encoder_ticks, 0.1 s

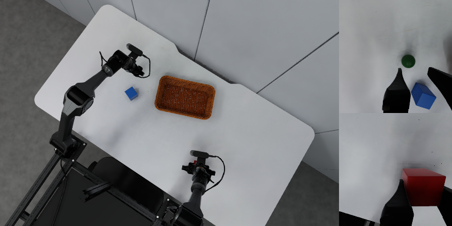R joints 0 93 -31 3 23 -26, 245 -287 44, 15 6 -99, 38 -92 0, 48. L joints -6 130 -104 1 54 -4, 494 257 85, 18 0 -98, 0 -100 0, 62. Camera 211 -145 1432, 14 9 -99, 54 -84 0
2046,3110,1691,2084,2311,1755,48,1978,3529,868,2059,2662,2001,62

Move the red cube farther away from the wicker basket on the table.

2046,3128,1700,2086,2284,1748,4,1979,3540,872,2058,2645,2002,61
